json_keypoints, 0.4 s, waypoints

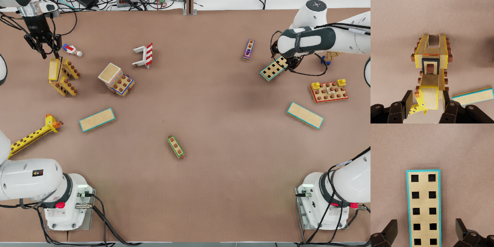R 588 -426 60, 1 1 -100, -78 -62 -1, 88. L 544 616 197, -42 3 -91, 0 -100 -3, 50. Camera -89 23 1038, 35 1 -94, 0 -100 -1
{"right": {"points": [587.0, -426.7, 180.0, 630.1, -392.4, 60.5, 545.5, -459.5, 59.5]}, "left": {"points": [593.7, 612.7, 306.0, 543.7, 581.4, 195.9, 543.5, 651.0, 198.2]}}

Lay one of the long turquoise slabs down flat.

{"right": {"points": [594.8, -425.7, 172.4, 636.8, -391.1, 52.7, 552.7, -457.9, 52.1]}, "left": {"points": [593.9, 610.3, 308.3, 543.3, 578.6, 198.6, 543.3, 647.8, 200.4]}}
